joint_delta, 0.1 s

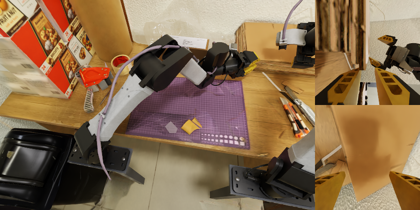R joints -17 119 93 -40 -6 -103, 476 -387 122, 42 -1 -91, 91 -5 42, 94. L joints -43 154 97 53 26 -89, 432 -249 94, 35 -93 -6, 2 -6 100, 27. Camera -88 -7 581, 49 17 -85, 18 -98 -9

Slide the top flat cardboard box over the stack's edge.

R507484492504507509500 L506503507492510501499
